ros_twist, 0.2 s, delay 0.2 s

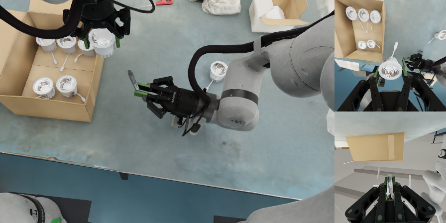R 380 62 160, 13 99 4, -99 13 0, 15. L 414 157 311, 0 1 -100, 21 -98 -1, 64. Camera 0 0 850, 42 -3 -91, 10 -99 8

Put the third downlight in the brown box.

right_twist: {linear: {x: 0.001, y: 0.002, z: -0.001}, angular: {x: 0.00, y: 0.00, z: 0.00}}
right_gripper: {position: 0.000}
left_twist: {linear: {x: 0.033, y: 0.105, z: -0.024}, angular: {x: 0.00, y: 0.01, z: 0.26}}
left_gripper: {position: 0.023}
